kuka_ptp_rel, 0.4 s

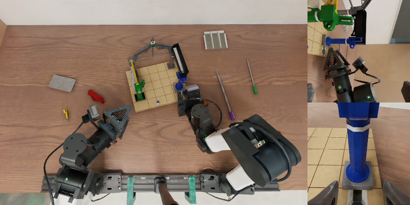R joints 31 103 18 65 13 5, 357 -99 65, 91 24 -34, 25 -97 0, 46. L joints -17 21 12 -3 26 -82, 223 118 204, 74 -65 -18, 10 -15 98, 92. Camera 62 32 784, 33 -1 -94, 0 -100 0

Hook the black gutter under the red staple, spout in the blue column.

R: PTP_REL {A1 -1.06, A2 3.09, A3 2.65, A4 0.60, A5 -1.57, A6 -0.11}
R: GRIP(46.2)
L: GRIP(92.3)
